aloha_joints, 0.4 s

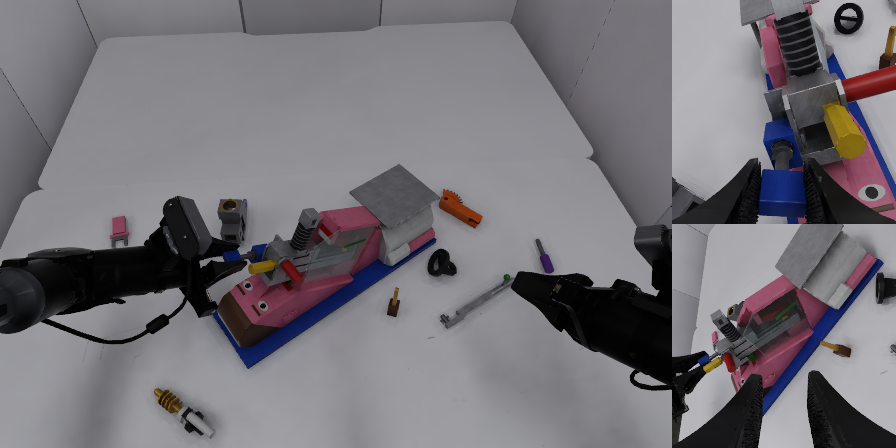R joints 9 46 -28 44 22 2, 249 -192 266, 75 46 -47, -3 -70 -72, 24. L joints -2 100 -53 93 -43 -39, 398 150 153, 47 -69 -55, -88 -39 -26, 22. Camera 7 37 688, 63 -5 -77, -8 -100 0
[-0.036, 1.746, -0.925, 1.618, -0.754, -0.677, 0.22, 0.158, 0.800, -0.496, 0.774, 0.392, 0.027, 0.24]

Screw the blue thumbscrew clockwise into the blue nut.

[-0.050, 1.741, -0.891, 1.528, -0.734, -0.265, 0.00, 0.158, 0.800, -0.496, 0.774, 0.392, 0.027, 0.24]
